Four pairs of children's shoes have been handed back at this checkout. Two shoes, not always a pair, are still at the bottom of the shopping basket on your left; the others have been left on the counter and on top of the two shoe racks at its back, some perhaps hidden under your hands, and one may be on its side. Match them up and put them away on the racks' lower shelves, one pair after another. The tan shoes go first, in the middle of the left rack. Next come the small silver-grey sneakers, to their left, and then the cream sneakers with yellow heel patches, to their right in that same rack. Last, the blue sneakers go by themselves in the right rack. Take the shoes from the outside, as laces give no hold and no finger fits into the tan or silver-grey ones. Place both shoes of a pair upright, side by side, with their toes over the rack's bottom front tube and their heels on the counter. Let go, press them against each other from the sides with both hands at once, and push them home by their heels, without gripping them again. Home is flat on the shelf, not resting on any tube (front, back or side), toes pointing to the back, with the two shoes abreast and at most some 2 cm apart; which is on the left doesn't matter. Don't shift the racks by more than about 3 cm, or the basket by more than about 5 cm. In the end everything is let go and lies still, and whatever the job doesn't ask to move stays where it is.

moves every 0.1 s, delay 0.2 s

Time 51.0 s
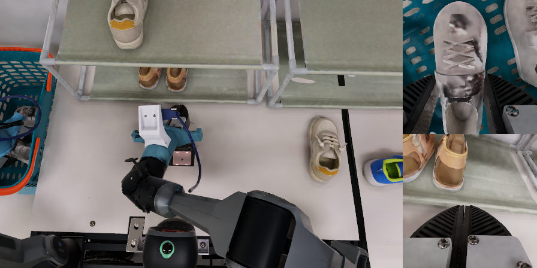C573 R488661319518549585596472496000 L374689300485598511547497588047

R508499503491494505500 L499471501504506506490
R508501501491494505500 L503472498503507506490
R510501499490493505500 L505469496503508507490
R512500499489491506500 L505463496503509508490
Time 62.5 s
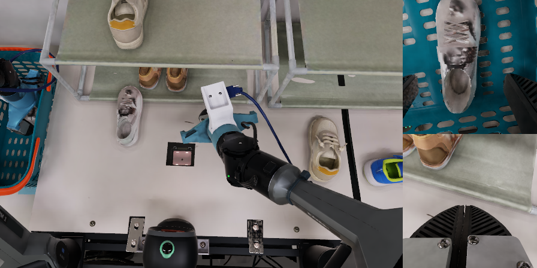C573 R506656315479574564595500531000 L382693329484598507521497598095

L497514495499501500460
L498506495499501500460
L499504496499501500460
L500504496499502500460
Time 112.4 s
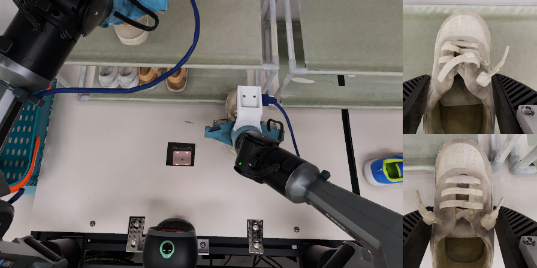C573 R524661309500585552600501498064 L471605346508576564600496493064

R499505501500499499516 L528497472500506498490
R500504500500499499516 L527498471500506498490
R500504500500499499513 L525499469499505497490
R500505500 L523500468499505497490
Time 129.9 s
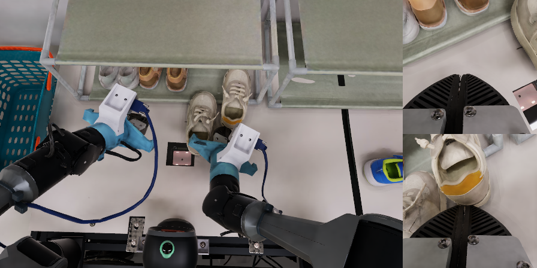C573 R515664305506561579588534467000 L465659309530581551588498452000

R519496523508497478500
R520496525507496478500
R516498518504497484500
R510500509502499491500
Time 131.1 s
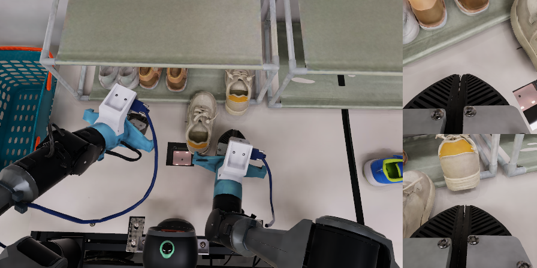C573 R520663302510544589598510484000 L465659309530581551588498452000

R501499468498494501500
R496501473496493502500
R486505478492492505500
R478510481489491506500
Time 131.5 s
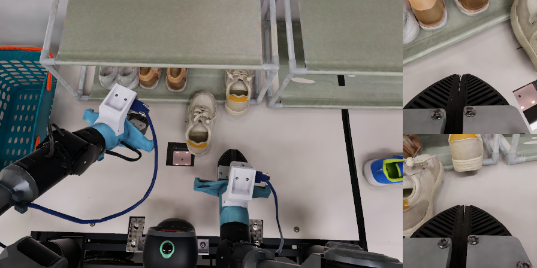C573 R519662290500545589599511494000 L465659309530581551588498452000

R475511485488492507500
R474509489489493508500
R476507492491495507500
R485505496494497505500
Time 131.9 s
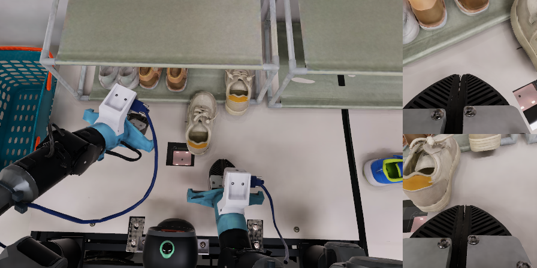C573 R511664285488554583598520501000 L465659309530581551588498452000

R488504497495498504500
R490503498496499505500
R490503498496499505500
R490503498496499505500
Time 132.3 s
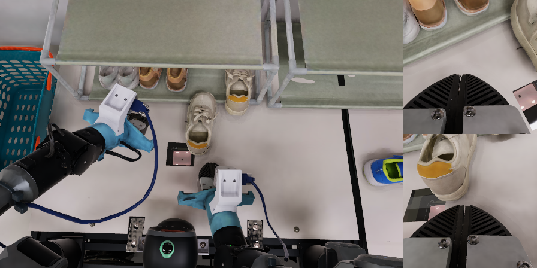C573 R505666283481559578597526504000 L465659309530581551588498452000

R491502499496500504500
R492502499497500504500
R492502499497500504500
R494503498497500504500
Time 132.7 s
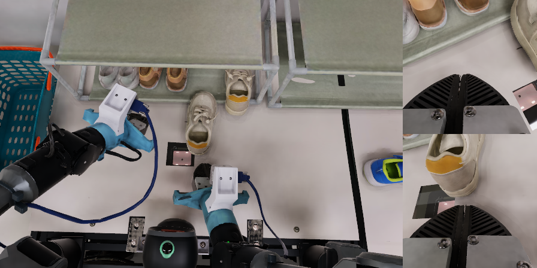C573 R501666283477561576595530504000 L465659309530581551588498452000

R496502499498500502500
R499502499
hold
R501502500
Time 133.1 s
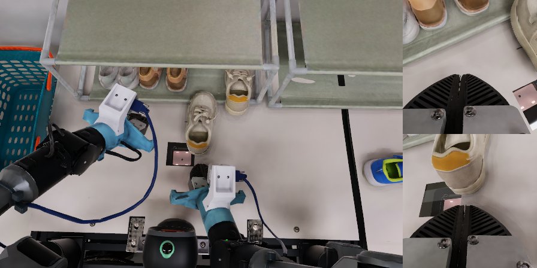C573 R499666282474562574594534504000 L465659309530581551588498452000

R501502500
R501501500
R501501499
R501501499
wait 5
R492489502500497505500 L492497498500499500500
R482476504501493510500 L484495496500497501500
R479472505501491512500 L481494494500496501500
R476468503501489513500 L478491492499495500500
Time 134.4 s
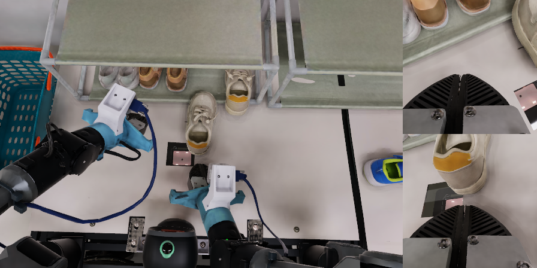C573 R498665282472562574593537505000 L464658309529581551588498453000

R474467501501488513500 L476488491499493500500
R478472499501490511500 L480489492499495500500
R476472497500489511500 L488494493499496500500
R473469495499488512500 L494499495
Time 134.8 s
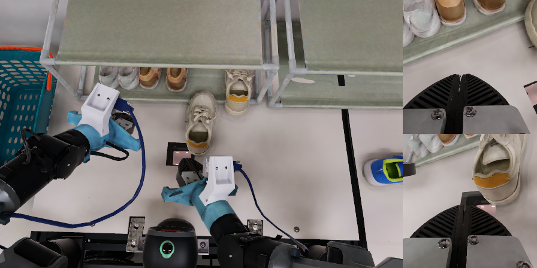C573 R490655283456556570585550514000 L457655308526580554591498459000

R479475495499491509500 L497501495
R477475492498489509500 L498500496
R474473490497488510500 L498500496
R470471484495485509500 L499500496
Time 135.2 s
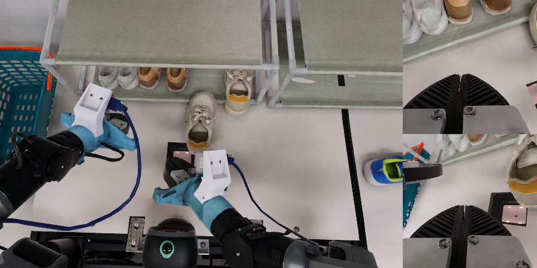C573 R483647282442551563577560522000 L455654308525580555592498461000

R469471480493482508500 L499500497
R474480477490482503500
R480488476488483499500
R491500480488486492500
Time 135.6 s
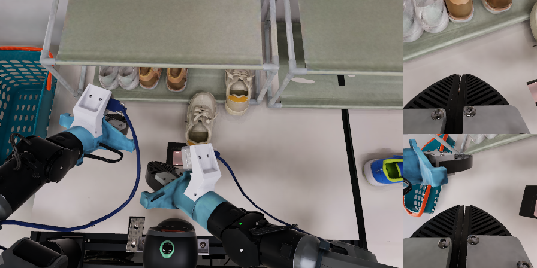C573 R473639277428549549567569528000 L455654307525580554592498461000

R500508485488490487500
R510516493489495482500
R517523501490501479500
R524529509493505476500
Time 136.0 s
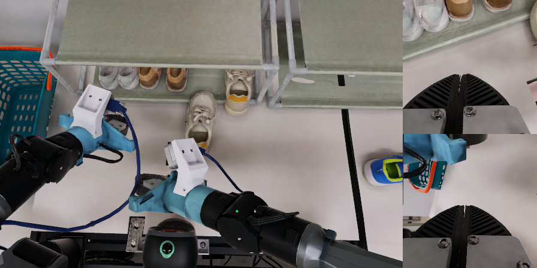C573 R470639270426560530567569527000 L455654307525581554592498461000

R527529513494508476500
R529528516496510477500
R530526519498511478500
R531524520500512478500
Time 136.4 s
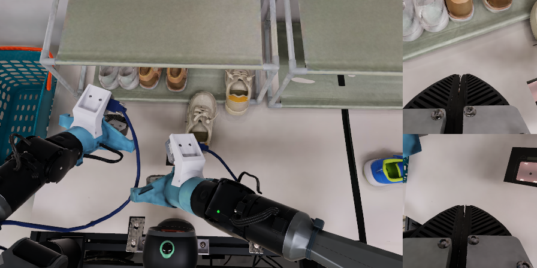C573 R477647272445579526584552518000 L455654307525581554592498461000

R531522520501513478500
R530521519503514479500
R528520518504514479500
R519513512503509485500
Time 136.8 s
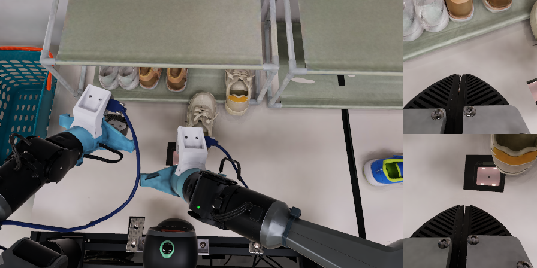C573 R487655278470590531595531504000 L455654307525581554592498461000

R516513508504507486500
R515514506505506487500
R514515505505506486500
R513513504505505487500
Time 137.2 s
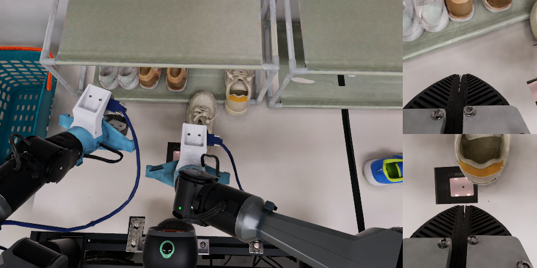C573 R493660282489592536599514494000 L455654307525581554592498461000

R510511502504504489500
R508509501504503491500
R507508501504502492500
R506508501504502493500
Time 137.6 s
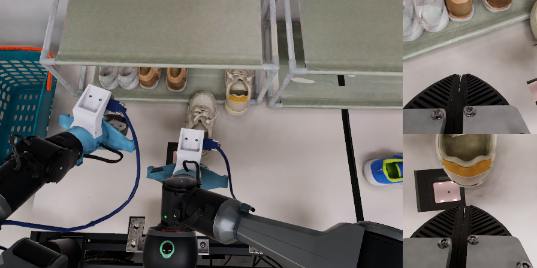C573 R496664282502591540599502489000 L455654307525581554592498461000

R506508501503501493500
R506507501503501493500
R505504501502501495500
R504501501502501496500
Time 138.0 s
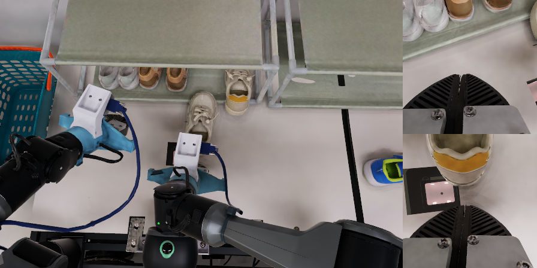C573 R497667282509590543599497487000 L455654307525581554592498461000

R503499502502500497500
R503499502
R503500502
R503500501
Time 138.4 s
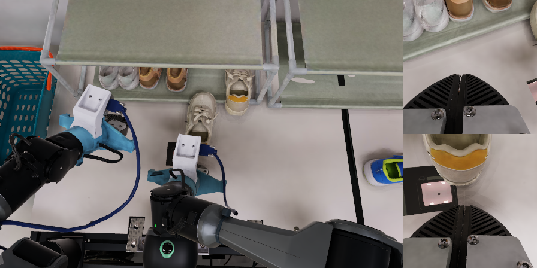C573 R497668282511589543599495487000 L455654307525581554592498461000

R503500501
hold
hold
hold
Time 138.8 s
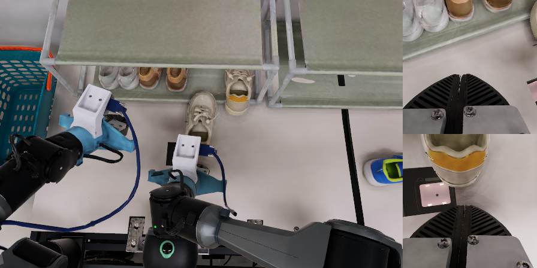C573 R498667282512589544599493487000 L455654307525581554592498461000

hold
R498501507500502504500
R497502514501504508500
R496503519501503509500
R497503522501502509500
R499501523502501506500
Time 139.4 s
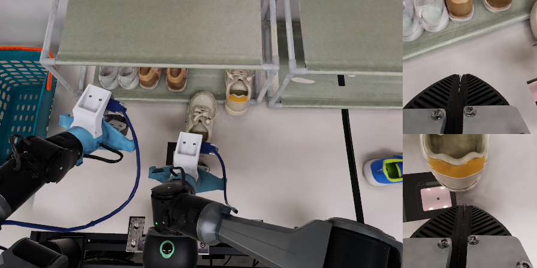C573 R498668284511589545599496484000 L455654307525581554592498461000

R500499524503500504500
R502497527504499501500
R503497530505498499500
R503495533507497499500
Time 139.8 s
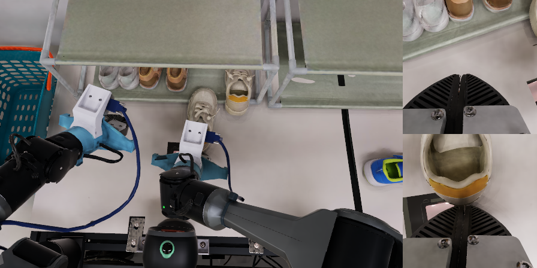C573 R498668291507588547598501482000 L455654307525581554592498461000

R503493534509497499500
R501494524507497500500
R500492522507498501500
R499492521507498501500
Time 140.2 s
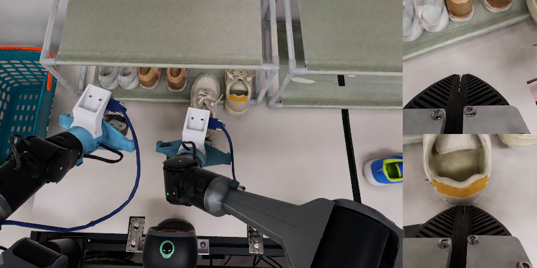C573 R501667300509584553599499484000 L455654307525581554592498461000

R500492521508498501500
R500494516506499501500
R500495514505499501500
R501497513504499501500
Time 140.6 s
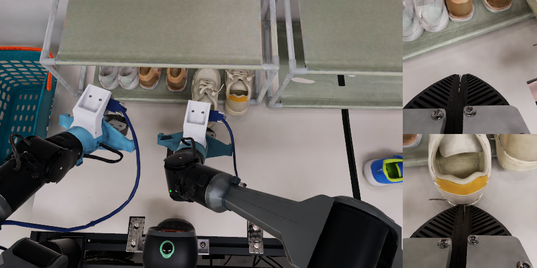C573 R501665306509580560599499486000 L455654307525581554592498461000

R501498512504499501500
R501498512503499501500
R501499510503499500500
R501500510503499500500
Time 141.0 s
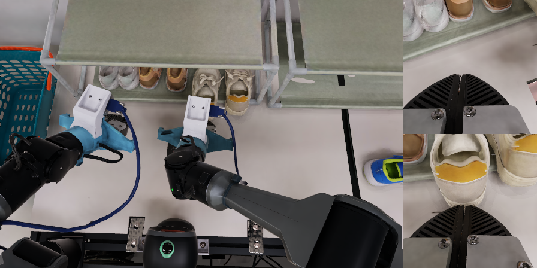C573 R501663310509576564599500486000 L455654307525581554592498461000

R501500508
R501501506
R501502503
R500502502
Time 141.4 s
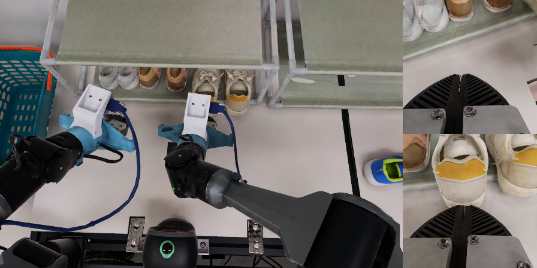C573 R502662312509574567599500487000 L455654307525581554592498461000

R500502502
R500502502
R500502501
hold
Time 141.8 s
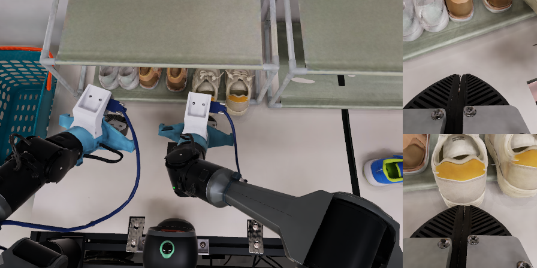C573 R502662313509574567599500487000 L455654307525581554592498461000

hold
hold
hold
R501501506501500499500
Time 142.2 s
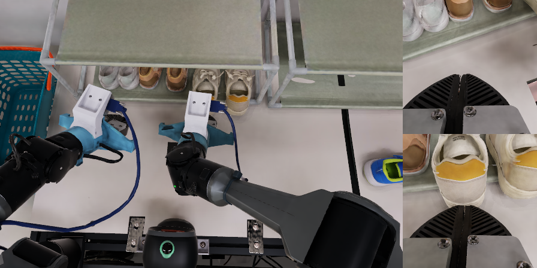C573 R502662313508574567599501487000 L455654307525581554592498461000

R502501513502499498500
R503500520504500496500
R503498523506500496500
R502497525509500494500
R504496525512501492500
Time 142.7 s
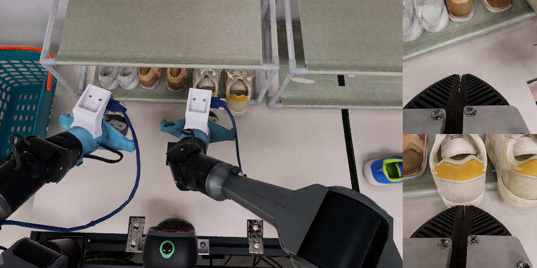C573 R503664317510572568599498488000 L455654307525581554592498461000

R504495526514501488500
R505493525515501486500
R505491524515500484500
R504490522515500483500
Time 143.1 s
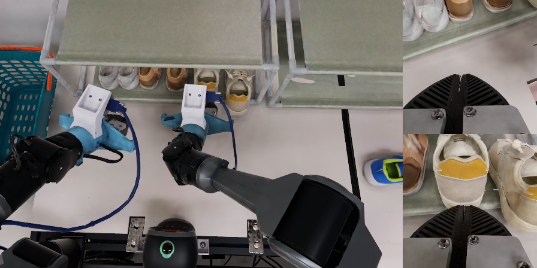C573 R504665324516564576599489489000 L455654307525581554592498461000

R503489520514500482500
R502489519514500482500
R501489512510500487500
R500489506506500493500
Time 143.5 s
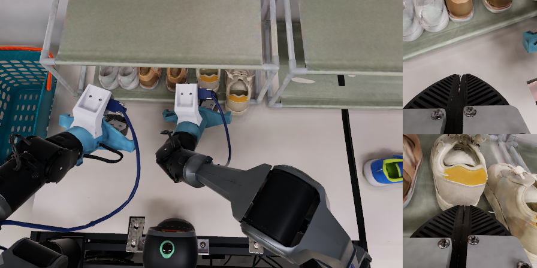C573 R506666332525549583595472488000 L455654307525581554592498461000

R499488491502500497500
R498488478499501499500
R499487467494501499500
R501487461491502499500
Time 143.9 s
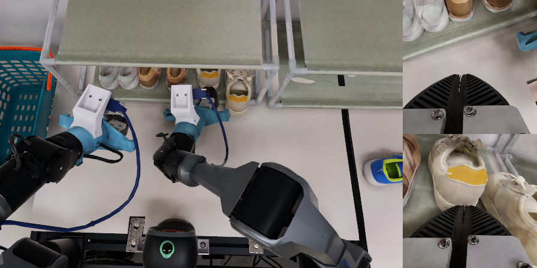C573 R506665332528544585593465488000 L455654307525581554592498461000

R502488457488502499500
R502490455485501499500
R503487460485502501500
R503484466485502502500
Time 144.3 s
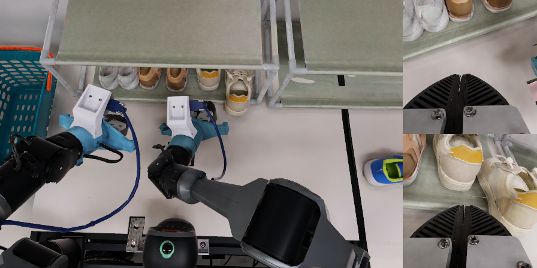C573 R505663320528553580593463492000 L455654307525581554592498461000

R502482475485501506500
R500481480485500509500
R493486482484497512500
R488492484484495515500
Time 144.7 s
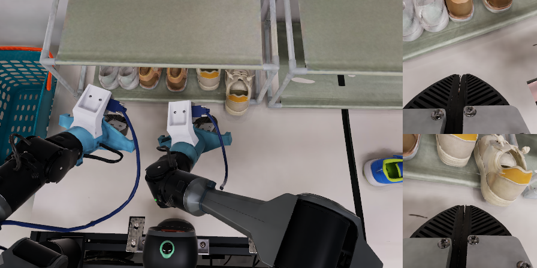C573 R505660310527567569594466497000 L455654307525581554592498461000

R481500479483493516500
R477505474483491516500
R473508469483489516500
R471508467484489517500
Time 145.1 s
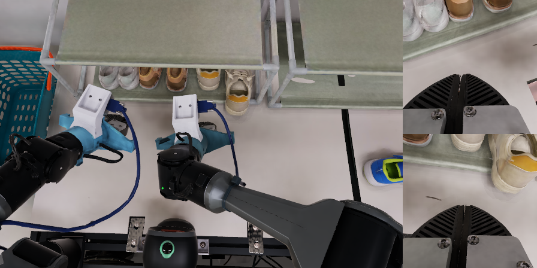C573 R502658304512582556598481506000 L455654307525581554592498461000

R468506466486489519500
R465504466487490520500
R463500467489491521500
R462497468490492522500
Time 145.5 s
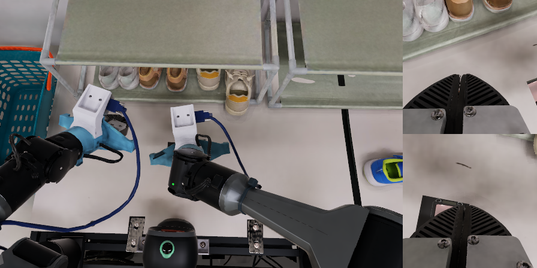C573 R494663294492591541598501518000 L455654307525581554592498461000

R462492470492493524500
R461489472493494525500
R462485479496497526500
R463482484498500527500
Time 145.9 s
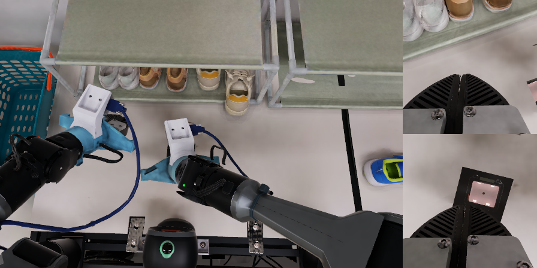C573 R483664283469591528594525524000 L455654307525581554592498461000

R469479494502504526500
R474477502504507525500
R483478512507511522500
R491479518509513520500
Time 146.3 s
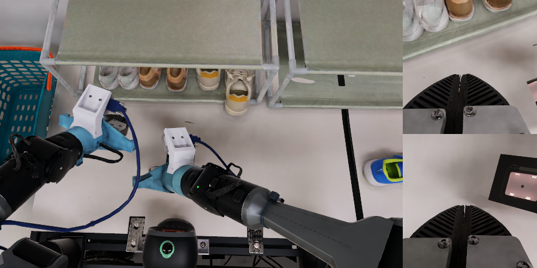C573 R474662279447580527585549521000 L455654307525581554592498461000

R503482525512517515500
R512484530513519511500
R522487533514520506500
R527490532514520503500
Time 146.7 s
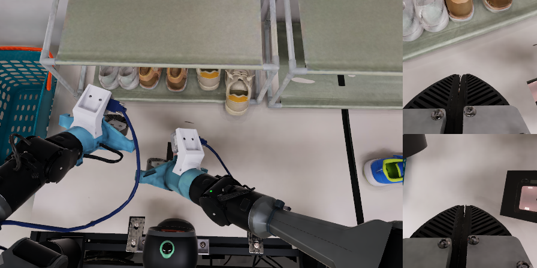C573 R472660285439567542577563513000 L455654307525581554592498461000

R531493529513519499500
R534496527512519497500
R537499524511518494500
R538501521510518493500
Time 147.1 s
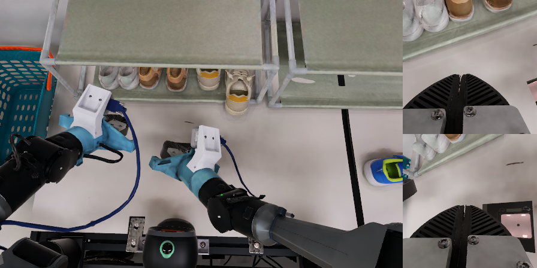C573 R482658295449558564578563504000 L455654307525581554592498461000

R540502518509517491500
R541502516509517490500
R542502513509517488500
R541502511508516488500
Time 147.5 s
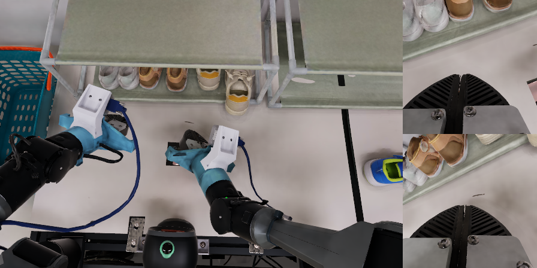C573 R495659302468554578582557495000 L455654307525581554592498461000

R529500507506512491500
R525500505505510491500
R522500504505510491500
R521500503505509492500
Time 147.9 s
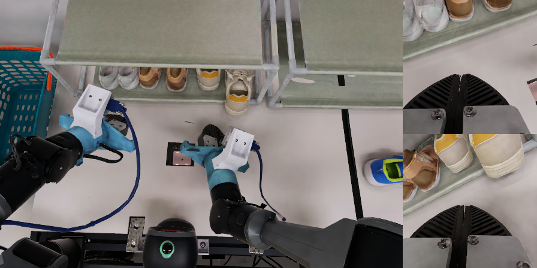C573 R507660306488551585587548484000 L455654307525581554592498461000

R517498503504508493500
R513497503504507494500
R510497502504507494500
R508497501504507495500
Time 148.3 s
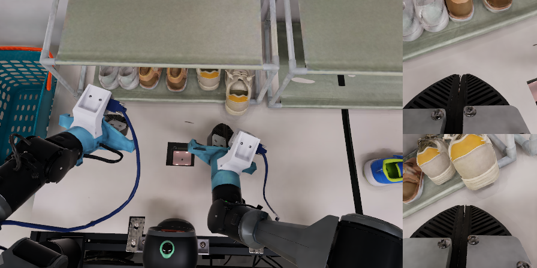C573 R514661307500548588589541478000 L455654307525581554592498461000

R508497501504506495500
R508497501504506495500
R508498501503506495500
R504497501503504497500
